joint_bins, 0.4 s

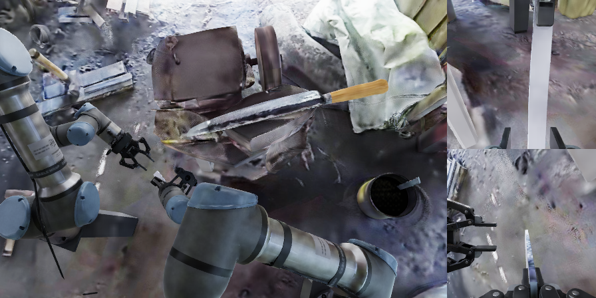R joints -3 -143 -114 21 79 105, 218 199 313, 21 55 -81, -30 -75 -59, 8. L joints -60 -140 -137 -39 63 152, 281 314 248, -32 -72 -62, -93 38 4, 42. Camera 162 -217 1431, 21 21 -96, 30 -95 -14

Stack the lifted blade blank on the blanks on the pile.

128 128 128 128 128 128 1 128 128 128 129 128 128 123
